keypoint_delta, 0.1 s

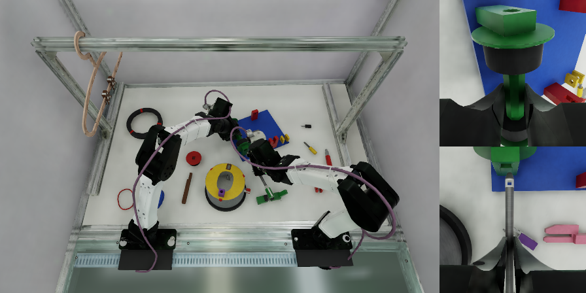R 108 906 444, -24 75 62, 93 -1 37, 10. L 39 914 596, 38 81 45, 77 -55 33, 22. Camera 969, -3 86 51, 100 4 0

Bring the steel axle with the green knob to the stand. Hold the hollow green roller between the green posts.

R500498500507498505489498498 L500500500490507496510493504
